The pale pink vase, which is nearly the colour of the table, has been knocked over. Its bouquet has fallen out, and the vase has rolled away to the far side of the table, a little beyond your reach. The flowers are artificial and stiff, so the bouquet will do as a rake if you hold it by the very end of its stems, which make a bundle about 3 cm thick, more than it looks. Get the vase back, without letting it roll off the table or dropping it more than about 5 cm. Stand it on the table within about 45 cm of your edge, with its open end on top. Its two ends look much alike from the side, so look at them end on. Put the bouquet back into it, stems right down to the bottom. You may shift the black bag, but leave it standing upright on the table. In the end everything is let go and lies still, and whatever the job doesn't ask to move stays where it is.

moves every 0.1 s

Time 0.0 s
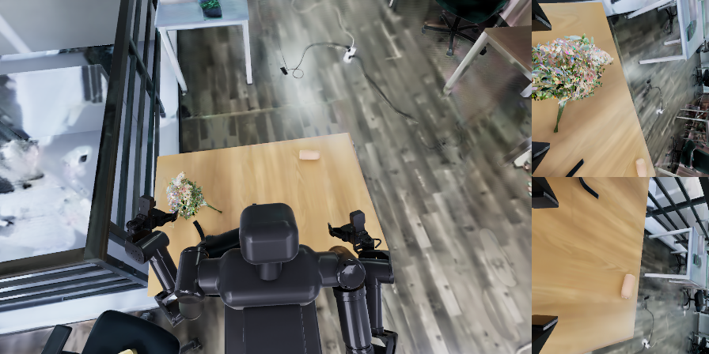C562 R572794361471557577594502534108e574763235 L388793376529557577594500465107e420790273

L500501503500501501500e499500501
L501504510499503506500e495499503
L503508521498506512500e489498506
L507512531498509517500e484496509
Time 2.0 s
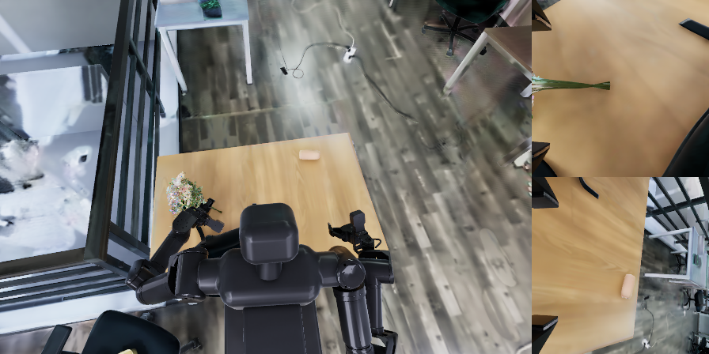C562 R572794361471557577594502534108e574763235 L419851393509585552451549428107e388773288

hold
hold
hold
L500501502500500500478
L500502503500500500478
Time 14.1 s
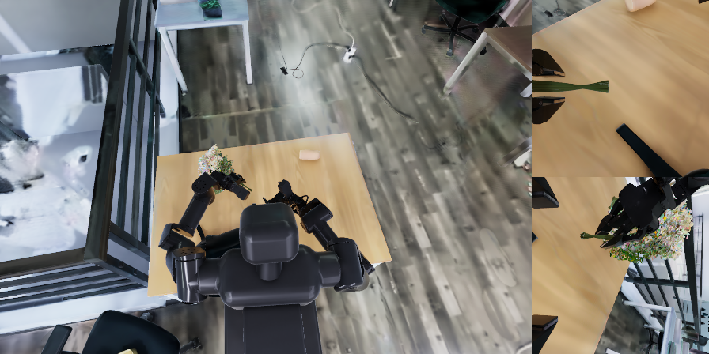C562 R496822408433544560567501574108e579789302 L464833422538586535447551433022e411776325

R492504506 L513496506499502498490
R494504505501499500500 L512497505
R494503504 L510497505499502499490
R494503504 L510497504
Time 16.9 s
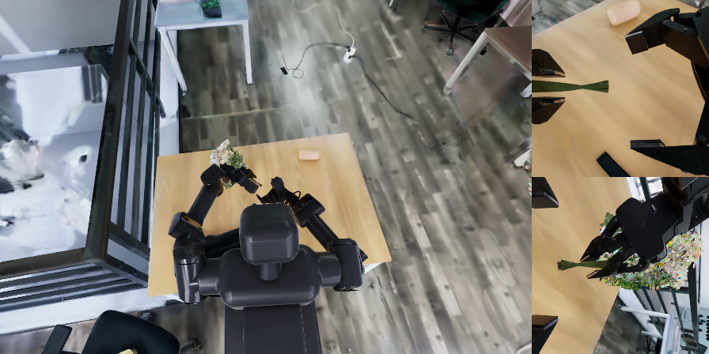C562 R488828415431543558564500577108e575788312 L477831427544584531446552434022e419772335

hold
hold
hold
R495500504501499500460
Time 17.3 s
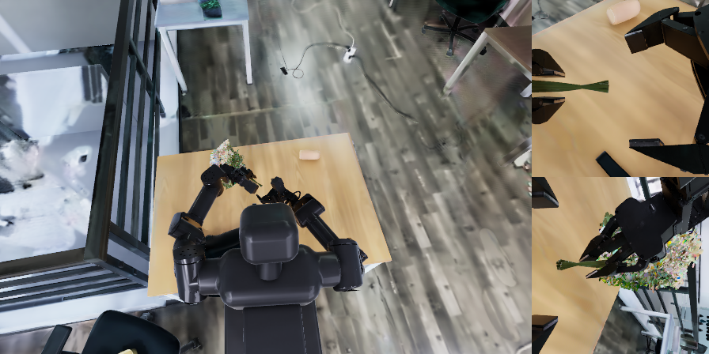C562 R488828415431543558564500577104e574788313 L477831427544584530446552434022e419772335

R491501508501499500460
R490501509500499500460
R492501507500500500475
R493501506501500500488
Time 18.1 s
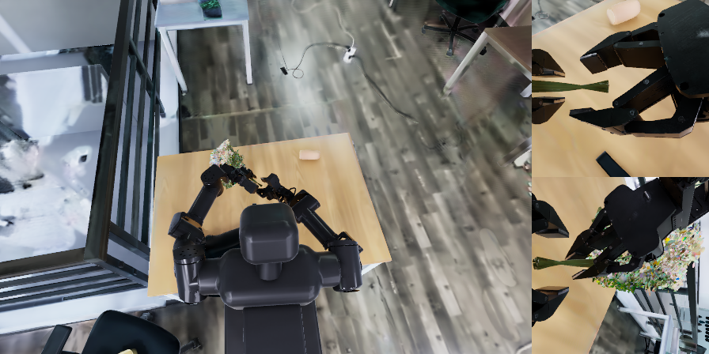C562 R482828420430542558564500577056e571787319 L477831427544584530446552434022e419772335

R496501504501499500500
R497501502
R499501500500500500460
R500500500500500500460
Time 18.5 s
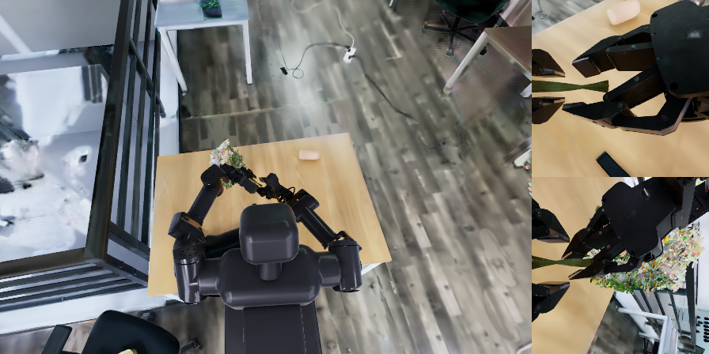C562 R481828421430542558563500577036e570787320 L477831427544584531446552434022e419772335

R500500500500500500460e504498503
R501500500500500500474e504498503
R501500499500499500478
R500500499500500500479
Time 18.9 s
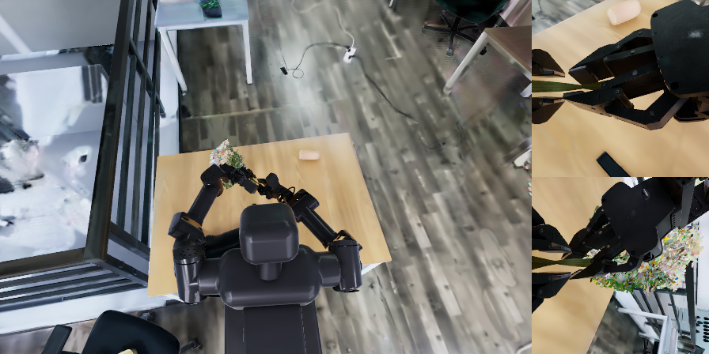C562 R481828421430541558563500577022e571787320 L477831427544584531446552434022e419772335

R500500500500500500479
R500501500500500500479
R500501499
R500500499
hold
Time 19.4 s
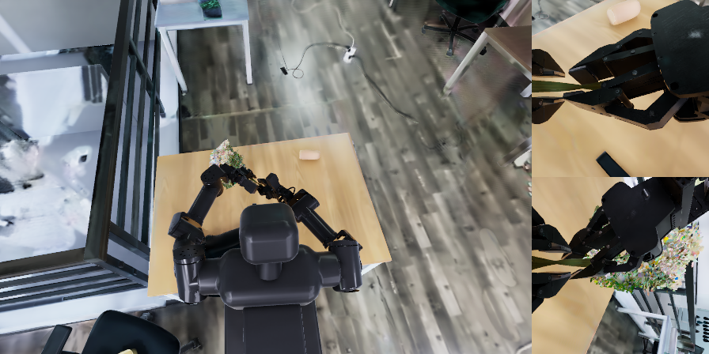C562 R482828421430541558563500577022e571787320 L477831427544584531446552434022e419772335

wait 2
L499500500499500500539
L499500500499500500539
L500500501500500500533
L501500500500500500514
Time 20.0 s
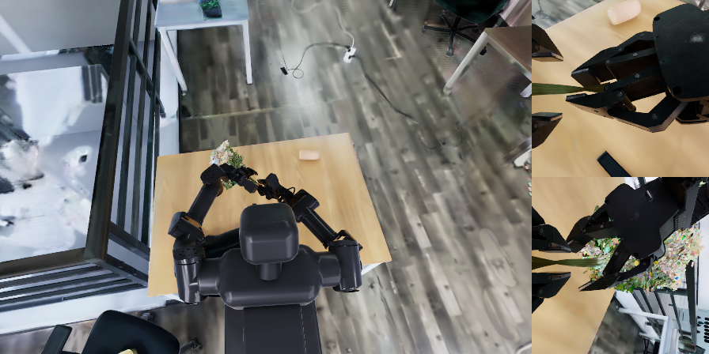C562 R482829421430542558563500577022e571787320 L477831428544584530446552434058e419772335

L500500499
L500501499
hold
hold
L491483493
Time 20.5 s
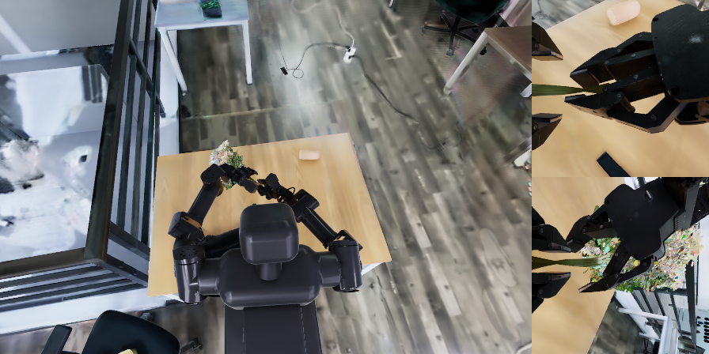C562 R481829421430542558563500577022e571787320 L476830427544585530445552434059e418772334

L482465487
L476456485501499499500
L477458483501498498500
L472466477500494496500
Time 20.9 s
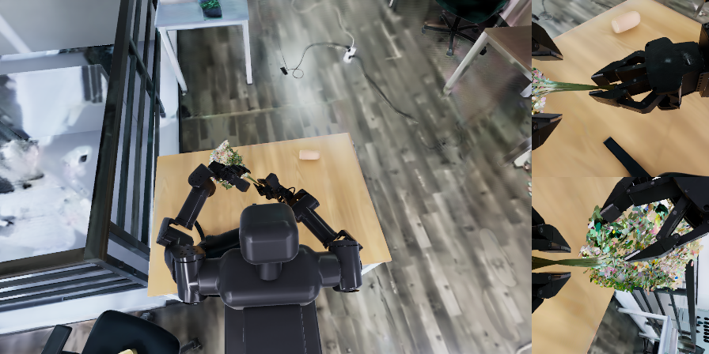C562 R482829421430542558563500577022e571787320 L467814421545584531448552432059e408773327

L468471473499492494500
L476483478499494496500
L486489488500496498500
L492492491500497498500
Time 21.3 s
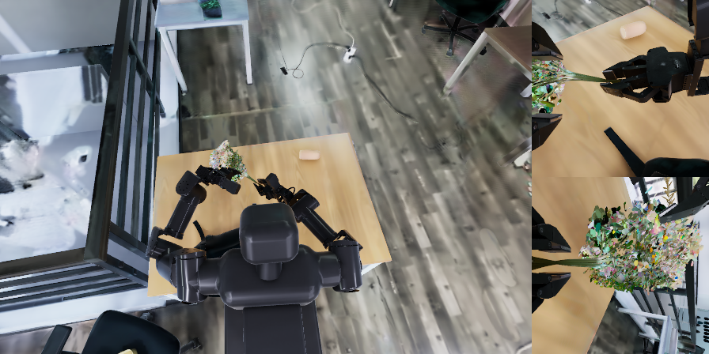C562 R482829421430542558563500577023e571787320 L458807414547582533457554428059e401774317

L489492491499497498500
L489493491499497498500
L490493492500497498500
L491494492
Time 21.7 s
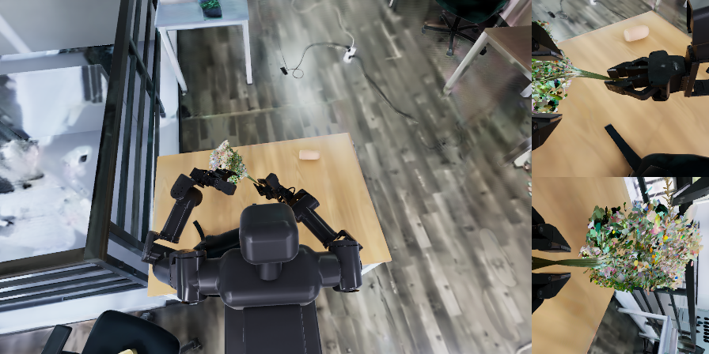C562 R482829421430542558563500577023e571787320 L454804410548581534461554426059e398774313

L494495494500499499500
L494495495500498499500
L494495495
L493496494499498499500
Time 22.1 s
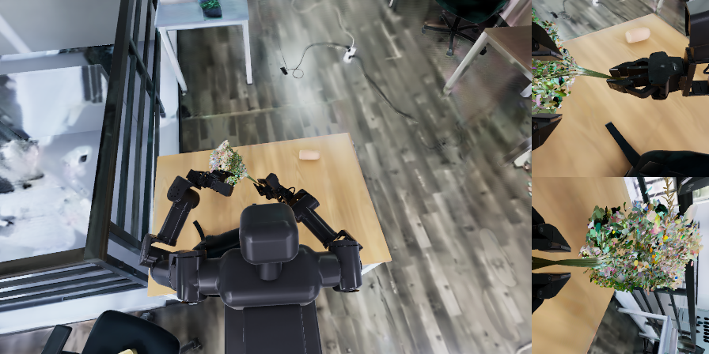C562 R482829421430542558563500577023e571787320 L452803408548580535464555425059e396774310

L494496495
L495496495500498499500
L495496496
L496497496
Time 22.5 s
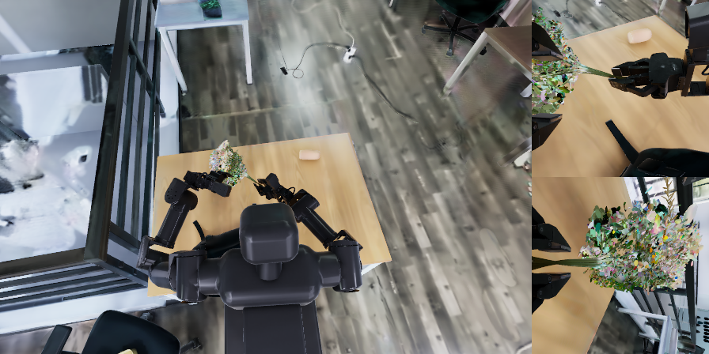C562 R482829421430542558563500577023e571787320 L450801406548580535466555423059e394774308

L496496497500499499500
L496497497
L496497498
L497497498500499500500
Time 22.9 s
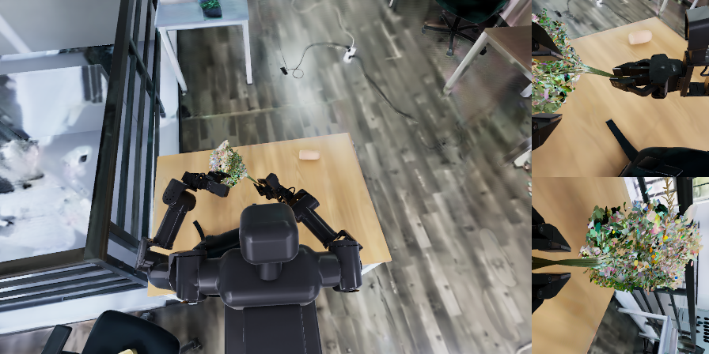C562 R482829421430542558563500577023e571787320 L449800406549580536467555423059e393773307

L497497497
L497498496500499499500
L496497497
L496497497500499499500
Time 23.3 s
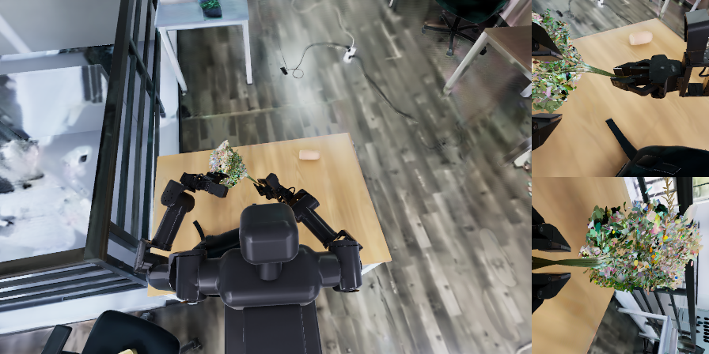C562 R482829421430542558563500577023e571787320 L447799404549579536469555422059e393773305

L496497498
L497498497500499500500
L497497498
L499498499
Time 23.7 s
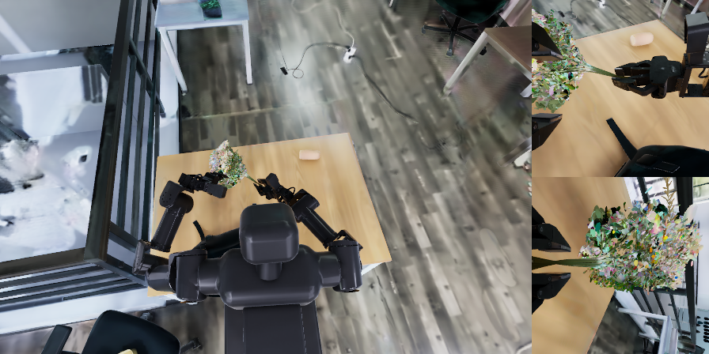C562 R482829421430542558563500577023e571787320 L446798404549579537470555422059e392773304

hold
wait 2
R516501518500506500490e500499503
R558502559501520499490e500495511
R614503600502538498490e500491520
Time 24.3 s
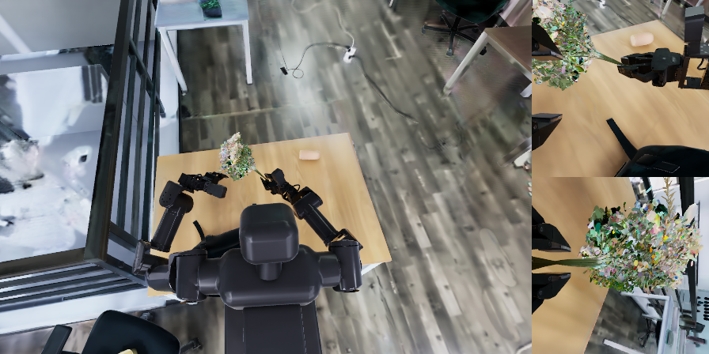C562 R497829435442541570577499564023e571786322 L446798404549579537470555422059e392773304

R586500571502527498490e500493515
R604499565500531500490e500492516
R637503566499541502490e499489520
R608502547500531500490e503491515
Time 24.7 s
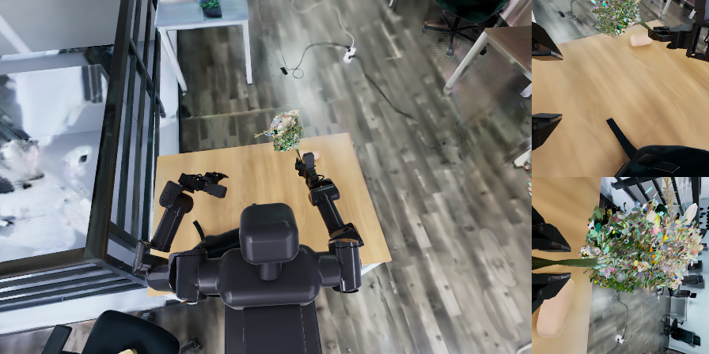C562 R545830461482541589598498520023e571782329 L446798404549579537470555422059e392773304

R581503524499523501490e501493512
R563504514498520502490e499495509
R545502508499513501490e502496506
R509500503
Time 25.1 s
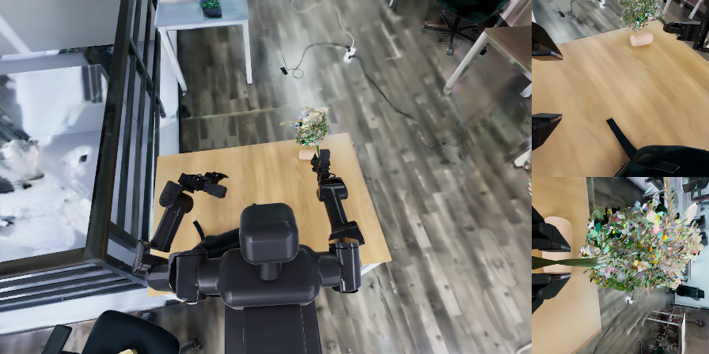C562 R566831465501542591600500498024e572780332 L446798404549579537470555422059e392773304

hold
hold
hold
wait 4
R499515500
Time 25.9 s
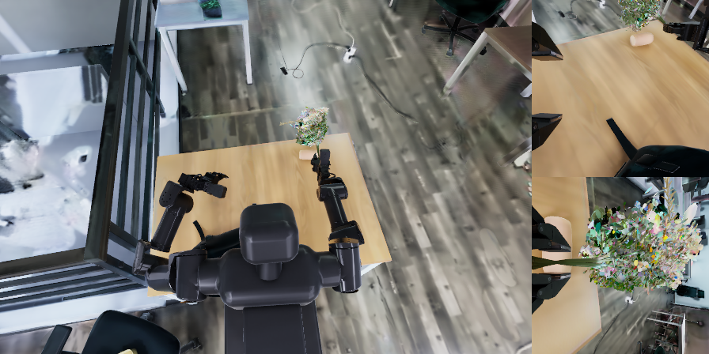C562 R566832466501541591600501499024e571780333 L446798404549579537470555422059e392773304

R499530500
R499540498
R500526499
R500516494
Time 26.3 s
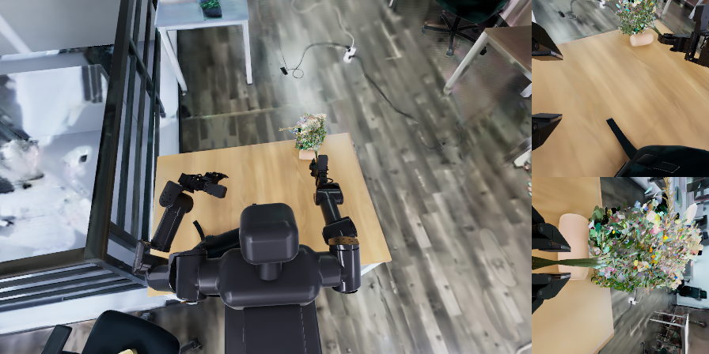C562 R565843465501542591600501499024e566778338 L446798404549579537470555422059e392773304

R500513490
R501514481
R501511475e521514473
R502505472e527515468
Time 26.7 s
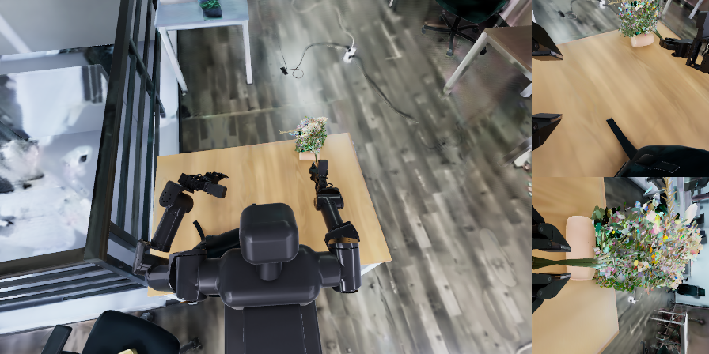C562 R565845459502541591600501498024e569781332 L446798404549579537470555422059e392773304

R501506469499498498490
R499506468
R502505468
R502505469
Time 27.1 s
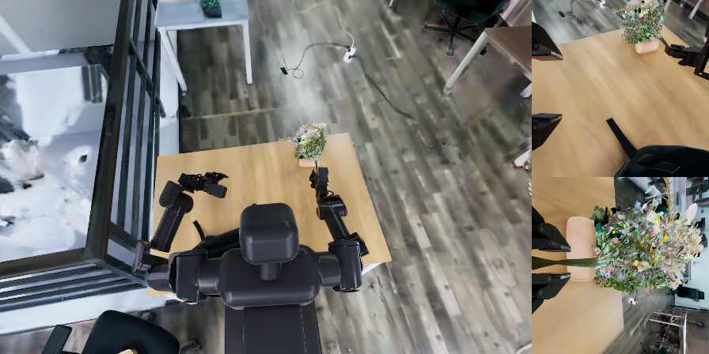C562 R564846448500541591600500500024e577785319 L446798404549579537470555422059e392773304

R503505469
R503504469
R503504469
R503504469
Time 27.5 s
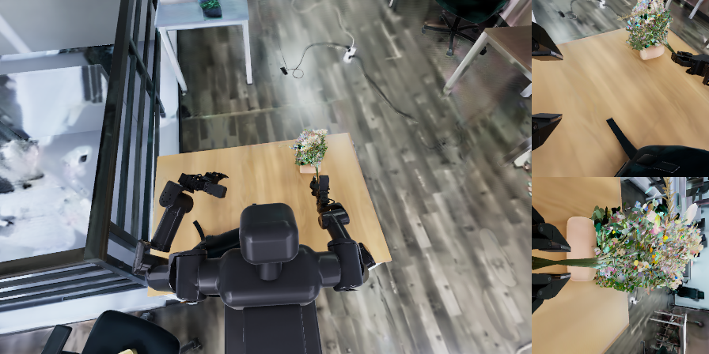C562 R564846437500541591600500500024e582787309 L446798404549579537470555422059e392773304

R502504469
R503504469
R503504469
R503505469
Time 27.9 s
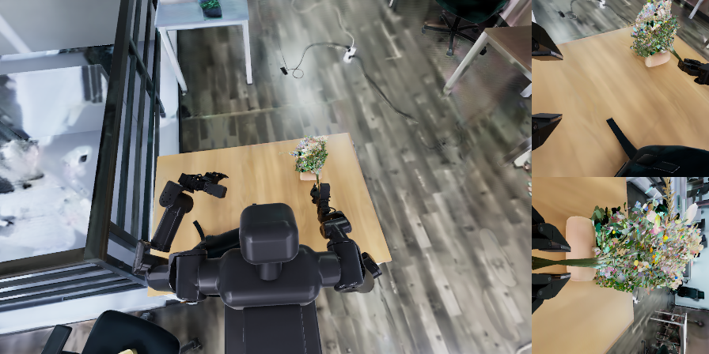C562 R564846426500541591600500500024e586787299 L446798404549579537470555422059e392773304

R502505469
R502504469
R503504469
R503504470
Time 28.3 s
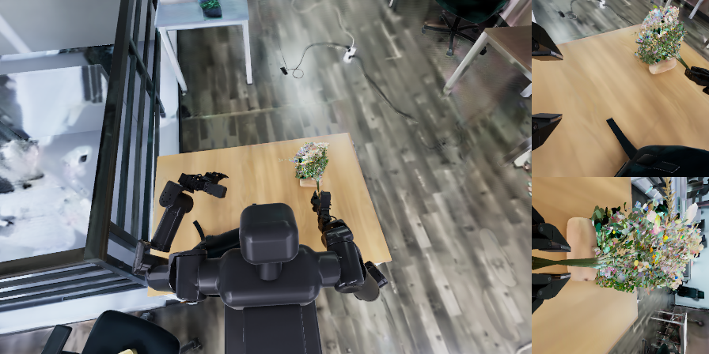C562 R564846415500541591600501500024e589785290 L446798404549579537470555422059e392773304

R503504470
R503504473
R502504474
R502503478
